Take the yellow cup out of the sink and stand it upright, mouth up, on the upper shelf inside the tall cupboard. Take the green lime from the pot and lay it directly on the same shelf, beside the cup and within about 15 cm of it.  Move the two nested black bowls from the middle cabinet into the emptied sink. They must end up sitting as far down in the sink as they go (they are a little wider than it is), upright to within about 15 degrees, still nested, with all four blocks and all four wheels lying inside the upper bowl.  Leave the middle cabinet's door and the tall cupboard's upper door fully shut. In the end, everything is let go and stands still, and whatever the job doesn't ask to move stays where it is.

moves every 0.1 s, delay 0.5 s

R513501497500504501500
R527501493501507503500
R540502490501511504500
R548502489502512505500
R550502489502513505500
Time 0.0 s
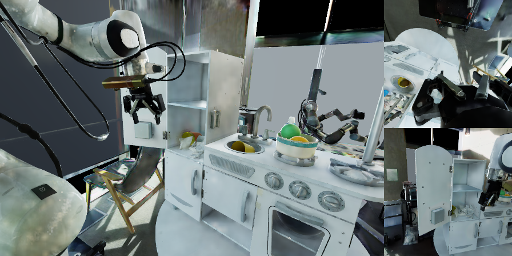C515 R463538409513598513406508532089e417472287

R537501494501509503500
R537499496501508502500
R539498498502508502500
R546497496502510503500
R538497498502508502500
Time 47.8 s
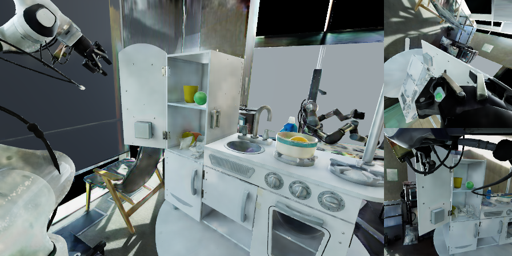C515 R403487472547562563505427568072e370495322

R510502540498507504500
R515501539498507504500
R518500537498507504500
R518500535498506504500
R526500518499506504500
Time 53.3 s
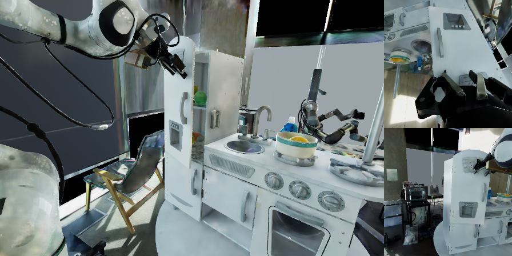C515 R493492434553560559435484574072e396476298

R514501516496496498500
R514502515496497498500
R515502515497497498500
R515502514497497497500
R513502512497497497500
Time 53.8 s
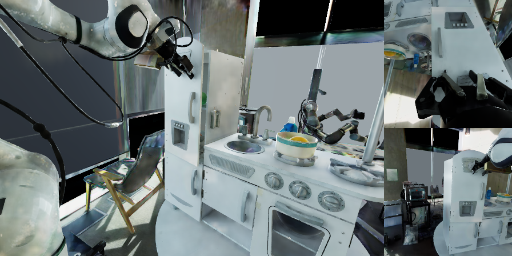C515 R498493439552561560431488571072e402473302

R511502510497498498500
R509501509497498498500
R508501508497498498500
R508501507498498499500
R508502507
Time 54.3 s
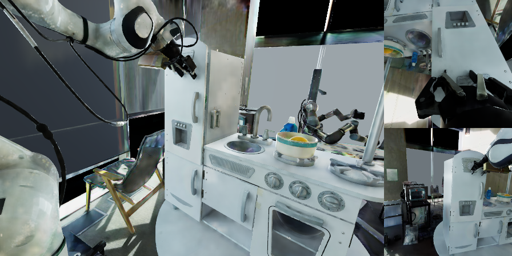C515 R500493441551561560429490570072e405471304

R507502506
R505501505
R504501505
R504502504
R504502504
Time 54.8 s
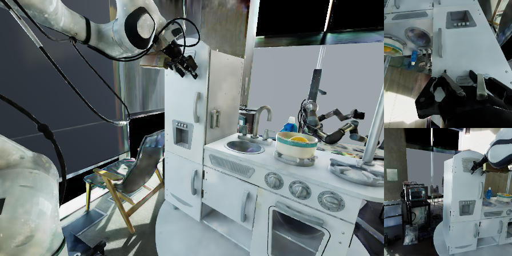C515 R501493442551561560428492569072e406471305

R497505492499501500468
R490508481499501500468
R486515468498501501470
R483524456497501502481
R479526452497501503491
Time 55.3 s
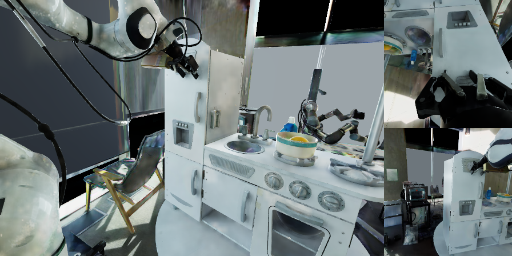C515 R502493442551561560428493569072e406471305

R483534454495501505500
R490541457493501506500
R497547461491501508500
R497537472493501507500
R499537476493501507500
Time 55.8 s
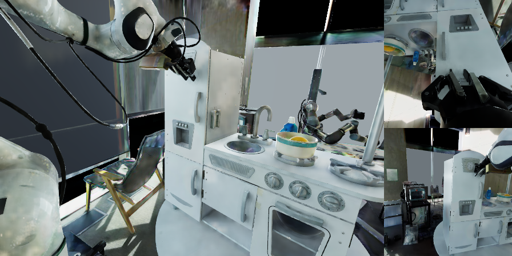C515 R500496436552562559428494569039e404472302

R500539477492501508500
R503544474491501508500
R503537479493501507500
R505539479492501507500
R507541478491501508500
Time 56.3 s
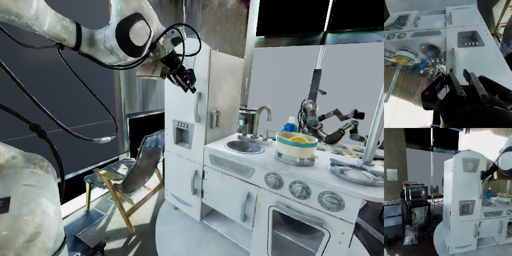C515 R502508425550569552430497572039e401474297

R509545475490501508500
R508537478491501507500
R509538478491502506500
R509540477490502506500
R510544474489502507500
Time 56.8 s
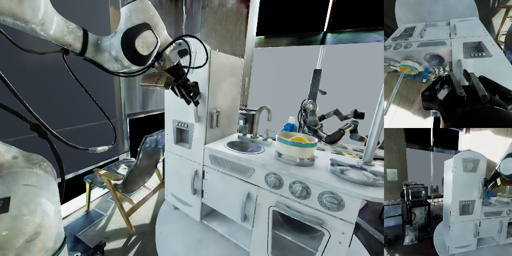C515 R505520419545577544431499573039e403473297

R508536477491502506500
R509537477491502506500
R509538476490502506500
R511543474490502507500
R508535478492501506500
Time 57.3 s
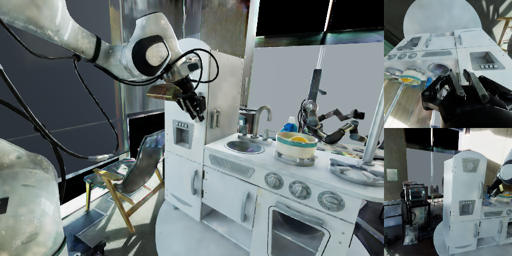C515 R510534412540584535433501574039e406471301

R510536479492501506500
R511537478493500506500
R513541477492500506500
R510533480494500505500
R512534481495500504500
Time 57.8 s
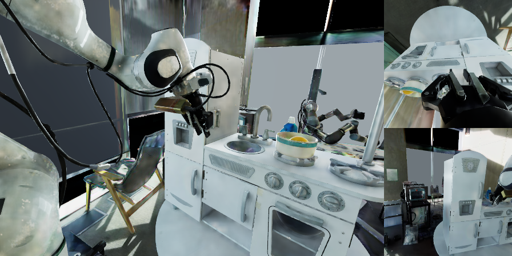C515 R516547406535590526434504575039e412469305

R514535482496499504500
R518538481497498503500
R514532485498499502500
R516534485499498502500
R517535485500497502500
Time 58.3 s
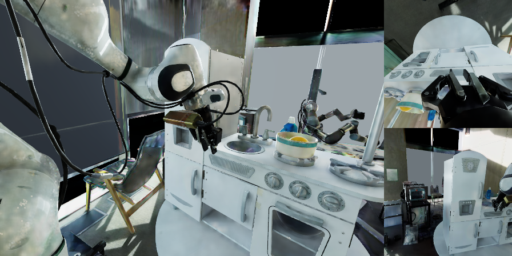C515 R521559399529594518433506574039e419467310

R520538483500497502500
R515531486500498502500
R516532487501497502500
R517532488502496502500
R520535487503496502500
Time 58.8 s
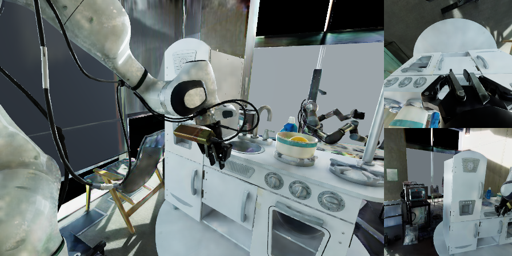C515 R529571394526595516431506572039e427466314

R515529490503498502500
R517531492503498503500
R518532495503497503500
R521532496504497502500
R516524500503498502500
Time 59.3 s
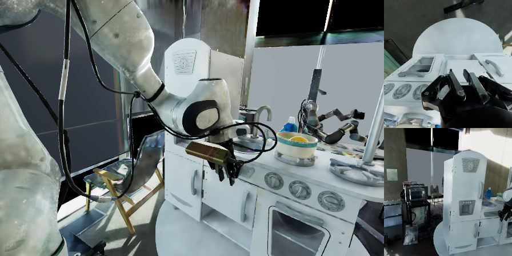C515 R537583388523596517428505569039e438466318

R515520508502499501500
R513516514
R512513518502499501500
R510512517
R507509514
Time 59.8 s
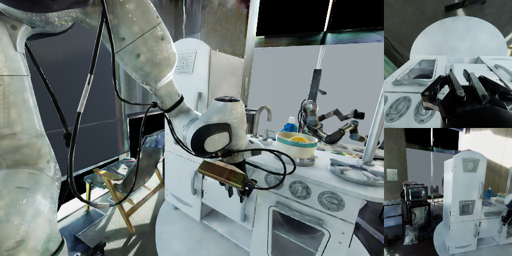C515 R545595383520596520425502566039e448468323

R505507513
R503505513
R502504513
R502503513
R502503513
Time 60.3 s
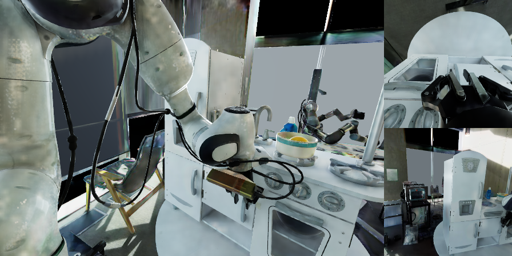C515 R550600386519596520424501565039e456470328

R502503513503502500500
R500502511503502500500
R498501509
R496500507
R496498507
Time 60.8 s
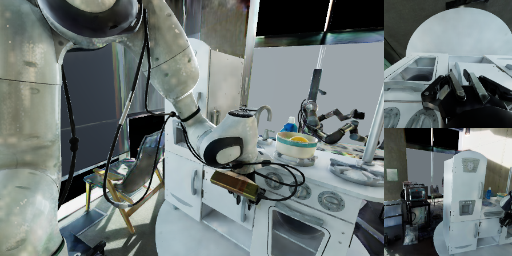C515 R552603388519596520423501564039e459472330

R495498507
R495498506
R496498503
R498498501
R498499499
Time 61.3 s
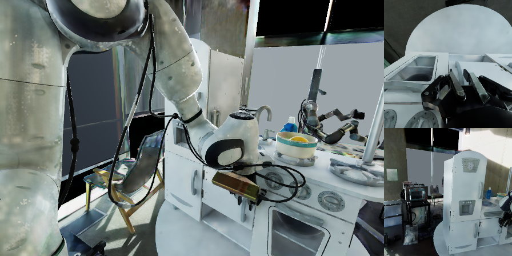C515 R554604389519596521424501565039e461472331

R499499498
R499499498
R499499498
R499499498
R499499498
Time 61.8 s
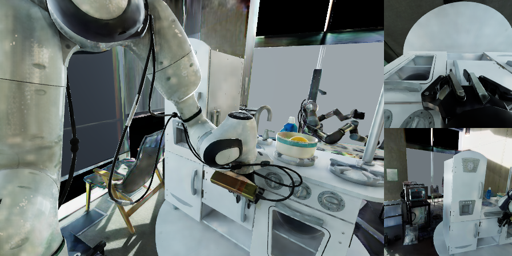C515 R553603391519596522424500566039e460472332

R499499498
R499499498
R499499498
R499499498
R499499498
R499499498
R499499498
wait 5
R500501500500500500460
R500501500500500500460
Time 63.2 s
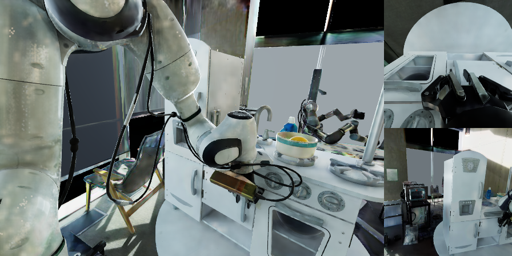C515 R552603391519596522424500566039e460472331

R500501500500500500463
R501500500500500500473
R501500500500500500483
R500500502500499500487
R500500502500499500487
R500500502500499500487
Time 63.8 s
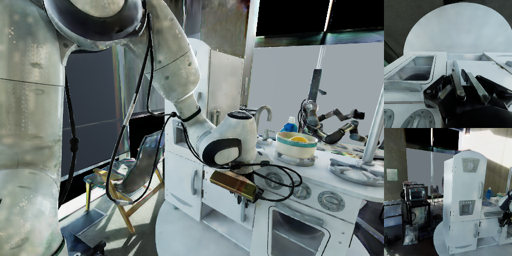C515 R552603391519596522424500566017e460472331

hold
hold
hold
hold
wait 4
R494501497499505502490
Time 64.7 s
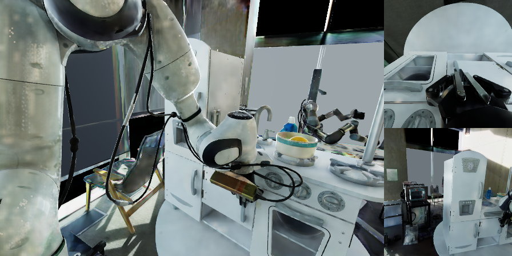C515 R552603390519596522424500565013e460472331

R488501492497509503490
R477502484495517505490
R467502477493523508490
R457502473493526510490
R452502472493528511490
R449502474494528510490
R447502476494529509490
R444502480495529506490
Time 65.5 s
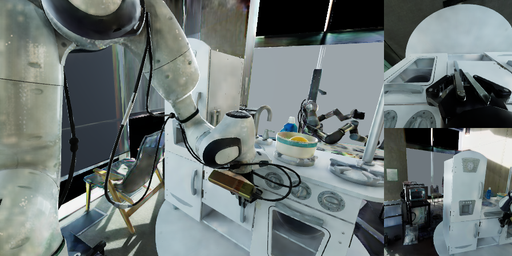C515 R550603388519597518431500572013e458471330

R443502482496530504490
R441502486498530503490
R440501490498530502490
R440501494499530502490
R441501498498530501490
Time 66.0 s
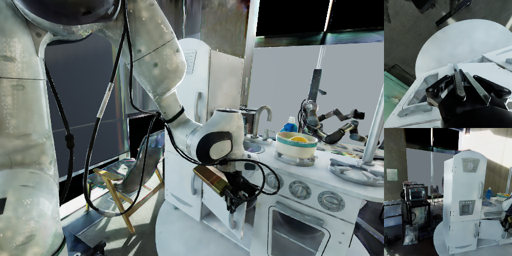C515 R536603381513599508457499590013e450468325

R442501502498529501490
R444501506498529500490
R446501510499529500490
R448500513499529500490
R450500517499529500490
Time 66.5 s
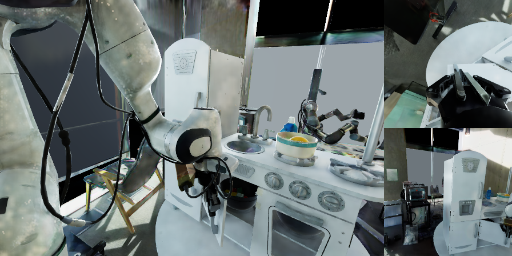C515 R518603378512599502492499600013e440466319

R451500520499529500490
R453500523499529500490
R457500525500528500490
R469500519500522500490
R475500518500519500490
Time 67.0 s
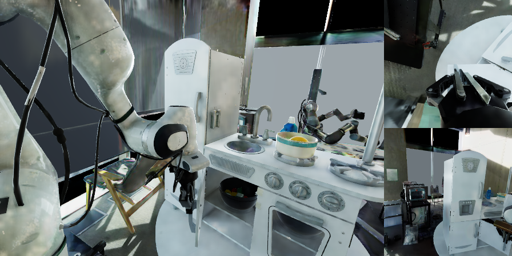C515 R501604381512599497526500597013e431466316

R479500516499518501490
R481500516499517501490
R482500515498516502490
R486500511498513502490
R488500510498512502490
